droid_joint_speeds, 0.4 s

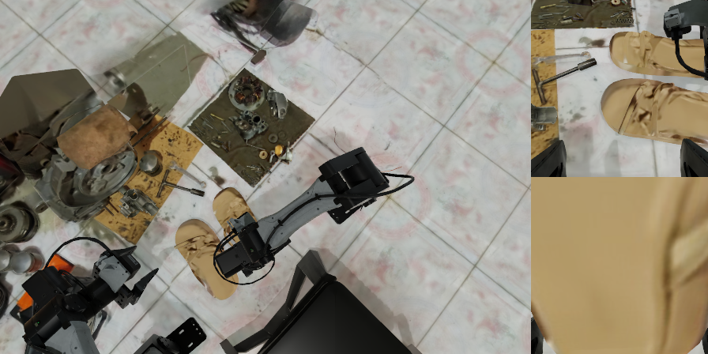R joints 81 105 69 -55 -1 82, 47 -19 22, -3 -3 -100, -2 -100 3, 98. L joints 6 66 54 -74 54 86, 190 212 187, 13 -80 -58, -99 -14 -2, 70. Camera -15 20 1036, 21 -17 -96, -63 -77 0

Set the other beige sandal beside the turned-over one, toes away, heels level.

[0.00, -0.09, 0.14, -0.23, 0.00, 0.00, 0.00, 0.00, 0.00, 0.00, 0.00, 0.00, 0.00, 0.29]
